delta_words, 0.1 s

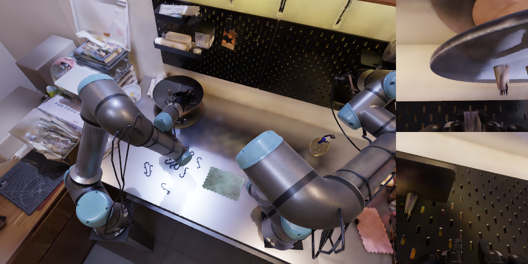R 582 611 678, 9 61 78, -99 1 12, 23. L -42 843 820, 36 29 88, -93 0 38, 18. Camera 1038, 0 83 56, 100 0 0

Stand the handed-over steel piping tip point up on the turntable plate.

R right 112 down 20 near 29 tipaway 2 cw 11 open 1 L right 0 close 18
